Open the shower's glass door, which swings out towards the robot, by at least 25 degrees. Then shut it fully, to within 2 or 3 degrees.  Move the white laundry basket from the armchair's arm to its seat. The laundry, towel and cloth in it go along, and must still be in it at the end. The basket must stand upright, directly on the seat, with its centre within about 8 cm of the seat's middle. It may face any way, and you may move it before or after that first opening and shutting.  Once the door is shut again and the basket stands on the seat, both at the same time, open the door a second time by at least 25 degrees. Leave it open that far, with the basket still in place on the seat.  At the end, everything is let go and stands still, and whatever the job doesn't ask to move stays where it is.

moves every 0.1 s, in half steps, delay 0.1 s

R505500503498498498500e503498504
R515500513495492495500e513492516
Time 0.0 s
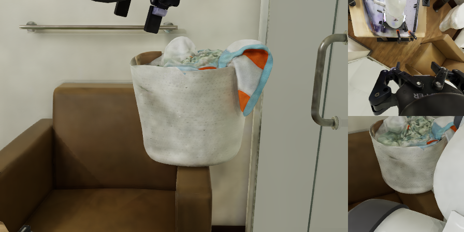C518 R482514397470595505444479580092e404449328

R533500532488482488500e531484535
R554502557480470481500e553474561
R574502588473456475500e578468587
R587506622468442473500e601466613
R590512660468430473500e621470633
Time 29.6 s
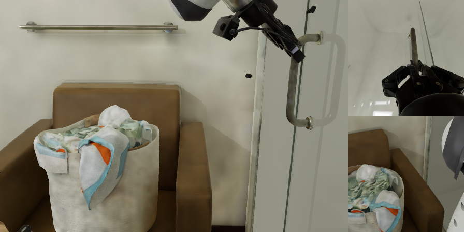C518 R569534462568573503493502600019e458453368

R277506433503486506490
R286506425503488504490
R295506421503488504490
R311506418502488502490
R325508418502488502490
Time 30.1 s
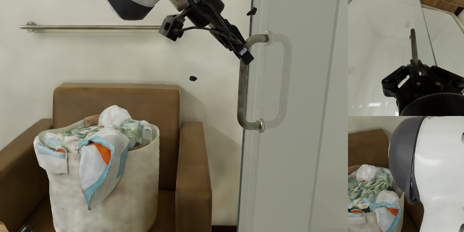C518 R538534453567574509484502599020e431445359

R344508420504488499490
R361508425504488501490
R383508433504490501490
R401508440504492501490
R426508453504494501490
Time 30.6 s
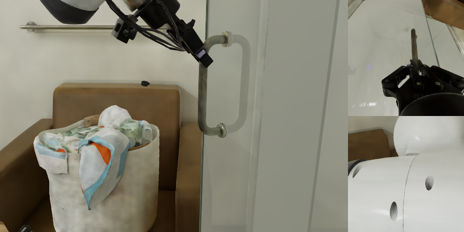C518 R515534442566574513478503597020e407445347

R444510464504496501490
R463510475
R474510483
R481508487505500503540
R484508489505500503540
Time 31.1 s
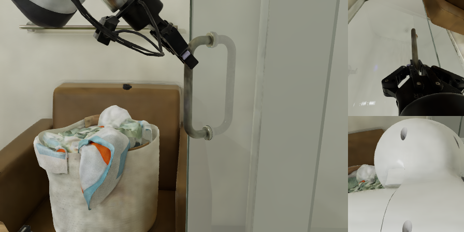C518 R509533438566573515476503597020e400448341

R479504488505500503540
R483496485500500502535
R476476482500500500525
R468460482498500498515
R455442476
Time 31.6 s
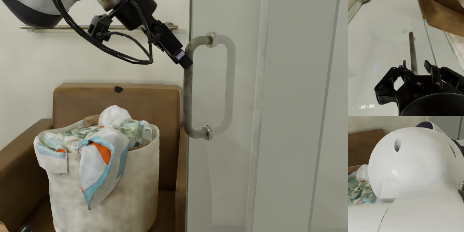C518 R505533438564574518475499597062e397449337

R442428473
R441428471
R447432469
R464448472
R479464476
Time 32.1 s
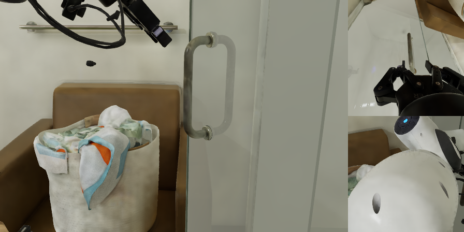C518 R494521436565574518474499597065e391454325

R492480481
R501492485494504501500
R506500489494502501500
R506502491494502501500
R506502491494502501500
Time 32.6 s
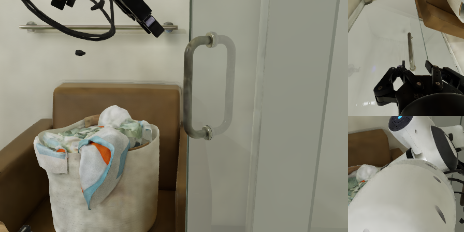C518 R491518435566573519474499597065e389457321

R504502491494504501500
R505500493
R504498497
R504496501
R503494504
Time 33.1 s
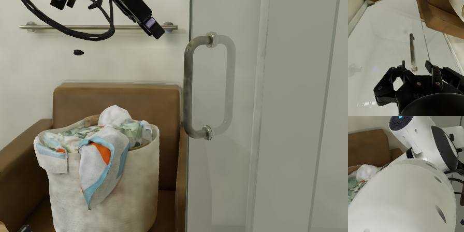C518 R492518433565574516475501597065e389457321

R503496504
R503498504
R503502504
hold
hold
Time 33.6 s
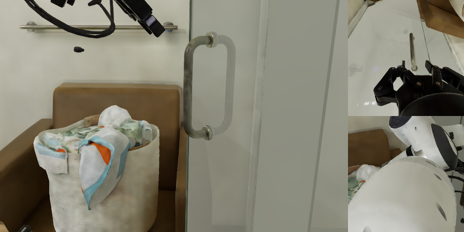C518 R492518433565574516476501597065e389457321

hold
hold
hold
hold
hold
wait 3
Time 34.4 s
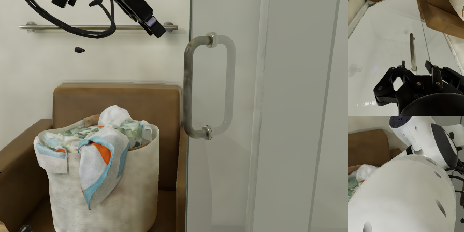C518 R492518433565574515476501597065e390456322

hold
hold
hold
hold
hold
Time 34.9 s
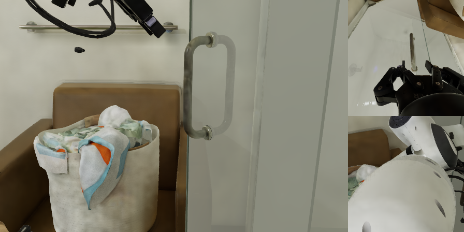C518 R492518433565574515476502597065e389456322

hold
hold
hold
hold
hold
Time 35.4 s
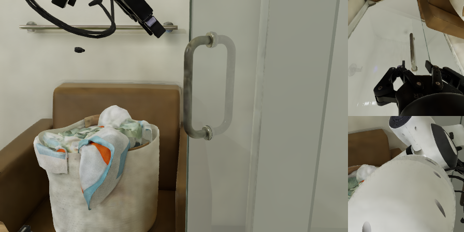C518 R492518433565574515476502597065e389456322

done
